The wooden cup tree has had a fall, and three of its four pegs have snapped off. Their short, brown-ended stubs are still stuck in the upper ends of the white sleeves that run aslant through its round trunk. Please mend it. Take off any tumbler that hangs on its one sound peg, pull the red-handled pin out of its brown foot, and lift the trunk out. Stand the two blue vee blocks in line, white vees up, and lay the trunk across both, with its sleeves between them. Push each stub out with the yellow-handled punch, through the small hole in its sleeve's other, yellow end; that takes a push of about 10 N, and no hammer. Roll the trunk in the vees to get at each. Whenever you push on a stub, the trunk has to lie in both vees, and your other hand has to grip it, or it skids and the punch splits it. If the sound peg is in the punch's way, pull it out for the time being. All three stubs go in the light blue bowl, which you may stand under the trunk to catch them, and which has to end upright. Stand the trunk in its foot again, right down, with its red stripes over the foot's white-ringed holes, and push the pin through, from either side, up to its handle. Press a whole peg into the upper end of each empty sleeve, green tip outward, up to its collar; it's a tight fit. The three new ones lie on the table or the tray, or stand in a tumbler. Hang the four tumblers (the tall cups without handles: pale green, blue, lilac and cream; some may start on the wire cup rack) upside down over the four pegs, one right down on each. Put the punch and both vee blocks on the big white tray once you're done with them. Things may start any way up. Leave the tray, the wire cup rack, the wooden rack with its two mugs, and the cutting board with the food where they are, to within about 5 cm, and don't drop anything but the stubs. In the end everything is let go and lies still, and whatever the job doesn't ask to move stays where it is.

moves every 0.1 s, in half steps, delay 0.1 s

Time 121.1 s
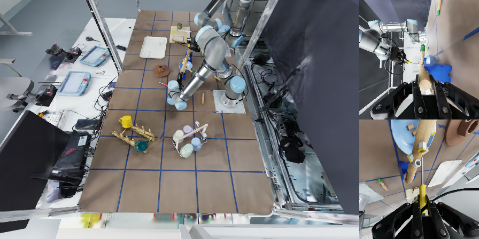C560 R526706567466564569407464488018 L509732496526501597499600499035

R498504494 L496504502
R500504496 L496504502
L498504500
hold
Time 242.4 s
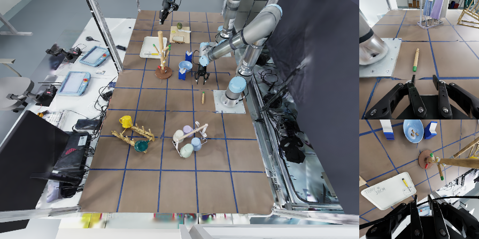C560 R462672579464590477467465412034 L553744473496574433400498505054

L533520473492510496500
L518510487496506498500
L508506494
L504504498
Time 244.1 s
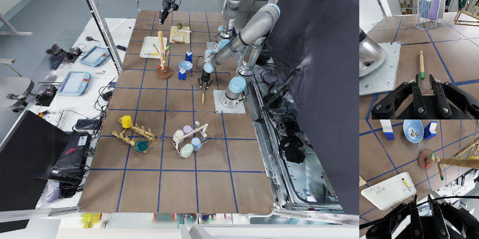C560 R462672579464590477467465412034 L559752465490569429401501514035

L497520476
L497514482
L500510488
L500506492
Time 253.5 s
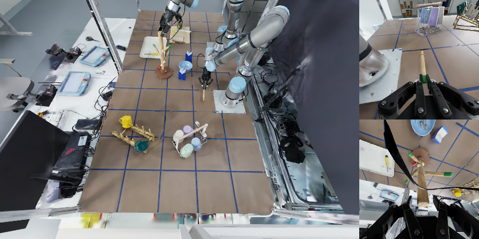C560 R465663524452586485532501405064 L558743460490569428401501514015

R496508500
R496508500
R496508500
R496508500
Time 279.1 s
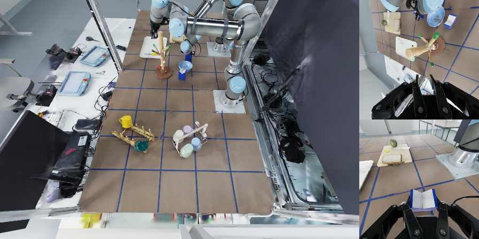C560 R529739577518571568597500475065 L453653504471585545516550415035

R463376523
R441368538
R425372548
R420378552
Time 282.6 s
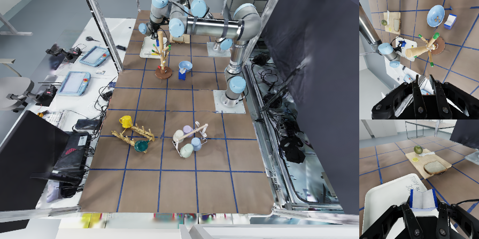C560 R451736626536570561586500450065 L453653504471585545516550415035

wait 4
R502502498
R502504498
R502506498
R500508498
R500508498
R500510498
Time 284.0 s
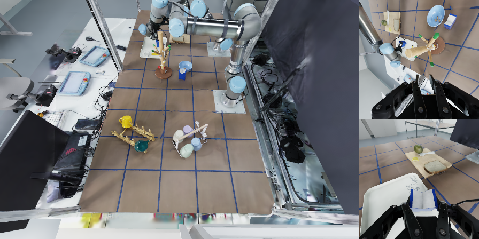C560 R451737626536570561586499449065 L453653504471585545516550415035

R502510500
R502510500
R500510500
R500510500
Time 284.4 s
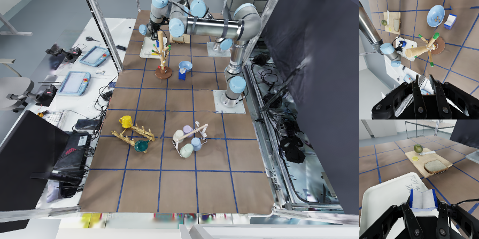C560 R451738626536570561586499449065 L453653504471585545516550415035

R500510500
R500510500
R500510500
R500510500
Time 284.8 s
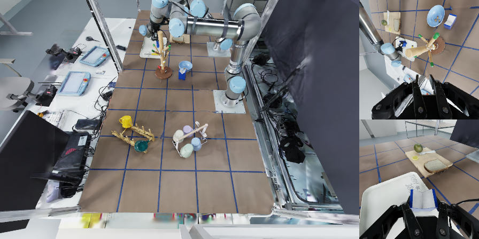C560 R451739626536570561586500449065 L453653504471585545516550415035

R502510500
R502510500
R502510500
R500510500
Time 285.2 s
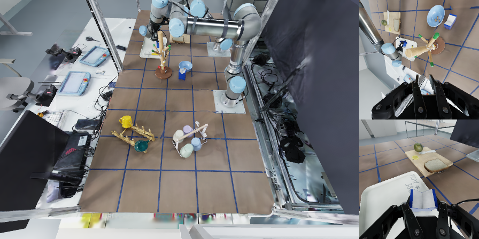C560 R451740626536570561586500449065 L453653504471585545516550415035

R500510500
R500510500
R500510500
R500510500
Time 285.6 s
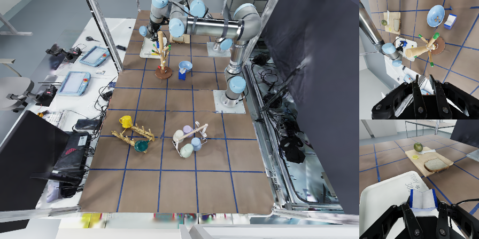C560 R451741626536570561586500450065 L453653504471585545516550415035

R500500500
hold
R502498500
R502496500
R504496500
R504496500
R504496500500500500518
R504496500500500500518
R502496500500500500518
R502496500500500500518
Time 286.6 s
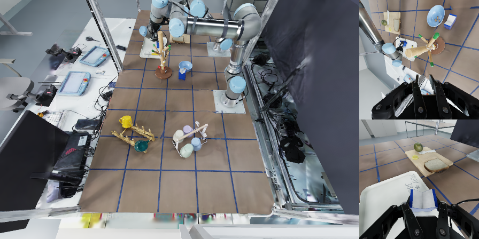C560 R451741626536570562586499450067 L453653504471585545516550415035

R500496500500500500515
hold
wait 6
R492488486
R485474474
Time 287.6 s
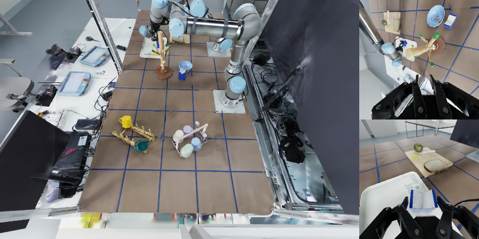C560 R451740626536570562586499450084 L453653504471585545516550415035

R477446459
R472424447
R477394455
R483370464
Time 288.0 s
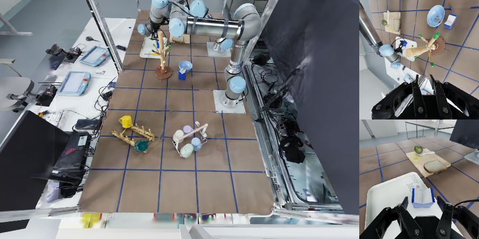C560 R449734622536570562586500450084 L453653504471585545516550415035

R491362478
R496360488
R500374494
R500392496
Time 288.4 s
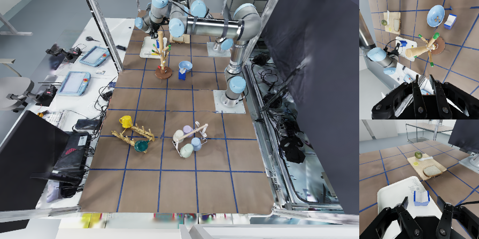C560 R447721619537570562586499450084 L453653504471585545516550415035

R502424496
R502452498
R502472498
R502486498
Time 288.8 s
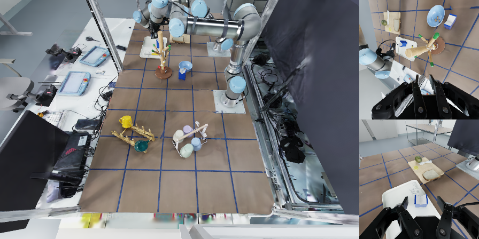C560 R447709619537570562586499450084 L453653504471585545516550415035

R500492498
R500496498
hold
hold
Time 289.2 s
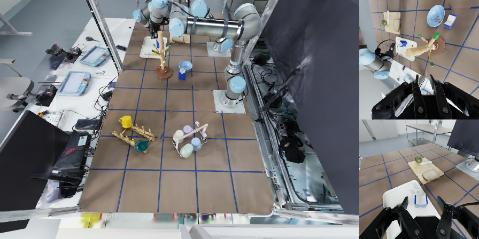C560 R447707619537570562586499450084 L453653504471585545516550415035

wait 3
R506494490498500502500
R525478461494498506500
R554456416490498512500
R594432367483496519500
R639412320475494525500
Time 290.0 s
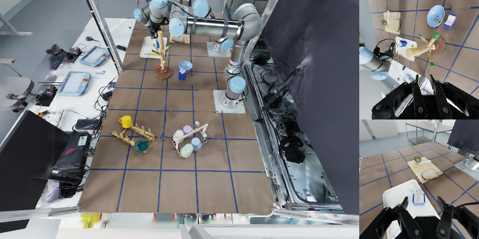C560 R450704614534572560587501450084 L453653504471585545516550415035

R619426348479494521500
R657420327473494523500
R694418312467492525500
R664436349473494519500
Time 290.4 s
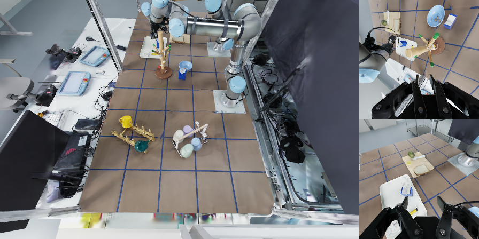C560 R465694594526580553587504452084 L453653504471585545516550415035

R705434336467490521500
R657456383474492515500
R698456370468490517500
R734460367462488517500
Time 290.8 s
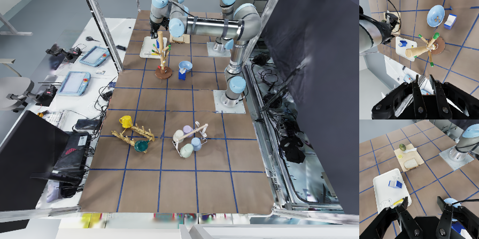C560 R487686575517589543589506454084 L453653504471585545516550415035

R695470394468490513500
R721476395464490513500
R725486407462488513500
R730496415462488511500
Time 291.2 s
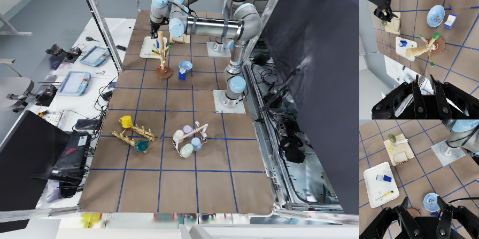C560 R512681560509595531590505457084 L453653504471585545516550415035

R710502430464488509500
R665506449472490507500
R609506469482494505500
R563506482490496502500
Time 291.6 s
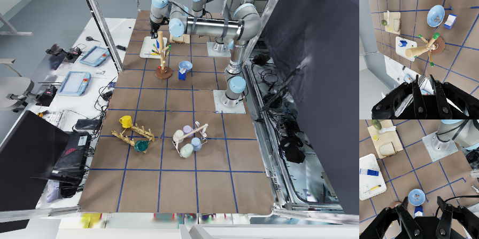C560 R537681551504598517592503461084 L453653504471585545516550415035

R534504491
R516504496
R506504500
R502504500
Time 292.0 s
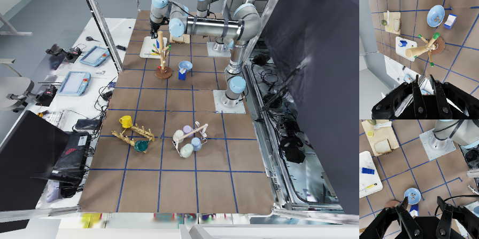C560 R543681550503599514592503462084 L453653504471585545516550415035

hold
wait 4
R488508488
R457536455496496500500
R415576411492494502500
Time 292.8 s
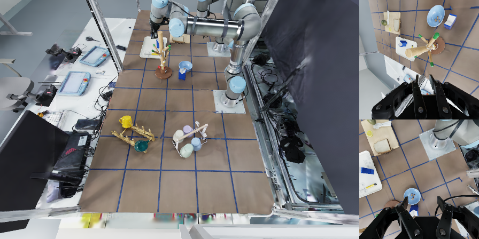C560 R543682549503599514592503462084 L453653504471585545516550415035

R376624360486490502500
R349670320484486502500
R377646350486488502500
R379672340486488502500
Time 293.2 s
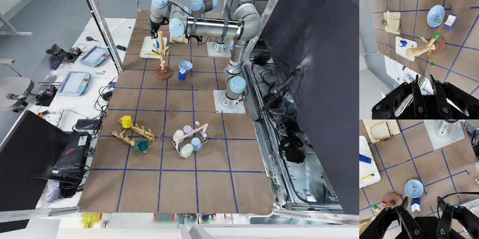C560 R530695535502600509594502465084 L453653504471585545516550415035

R391684341484488502500
R418648376488490502500
R428648384488490502500
R447620412492492502500
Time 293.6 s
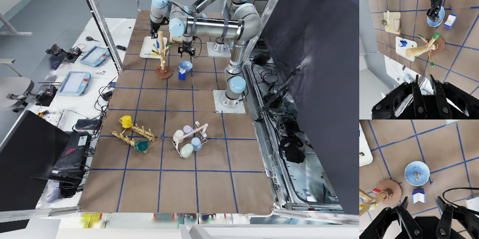C560 R517715517501600504595501470084 L453653504471585545516550415035

R464584437494494502500
R479554461
R489528478
R494514488
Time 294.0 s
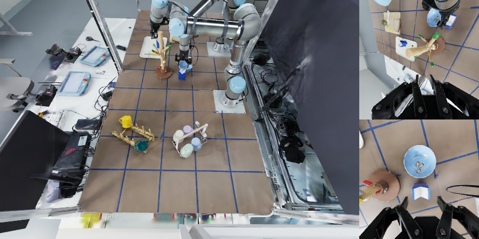C560 R512726509500600501596501472084 L453653504471585545516550415035

R496506494
R498502496
hold
hold
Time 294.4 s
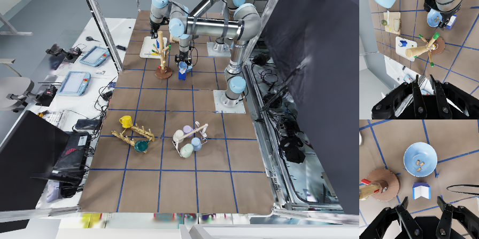C560 R511728508499600501596501473084 L453653504471585545516550415035

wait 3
R498512502
R498524502500498500500
R496534504
R496544504
R498548504
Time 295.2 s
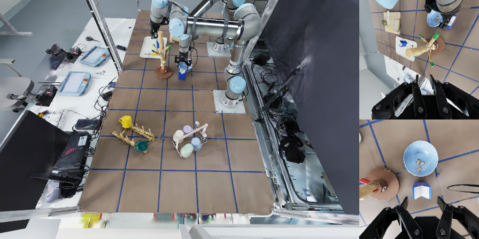C560 R511729508499600500596501473084 L453653504471585545516550415035

R498550504
R500552504500498498500
R500544504
R500544502
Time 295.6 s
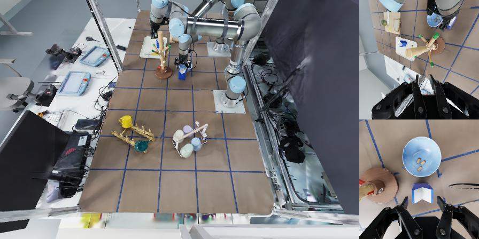C560 R511735508499600500597501474084 L453653504471585545516550415035

R500544502
R500540502
R500534502
R500526502
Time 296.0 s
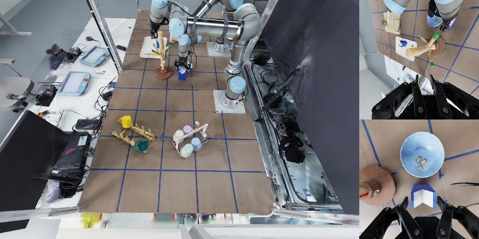C560 R511739508500600500597500475084 L453653504471585545516550415035

R500520502
R500514502
R500510504500500500460
R500506504500500500460
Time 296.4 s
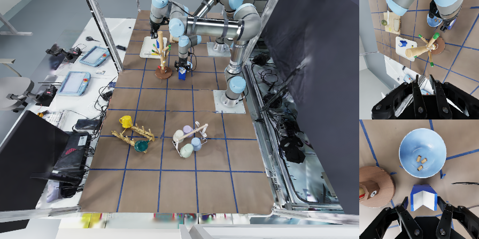C560 R511742508500600500597500475084 L453653504471585545516550415035

R500504504500500500460
R500504502
R500504502500500500460
R502498504502500500460
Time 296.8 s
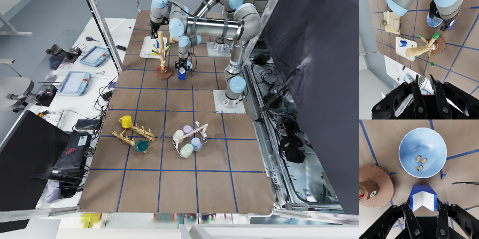C560 R511742508500600500597500475065 L453653504471585545516550415035

R502498504502500500460
R502498504502500500460
R502498504
R502498504
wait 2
R500474502
R500452502
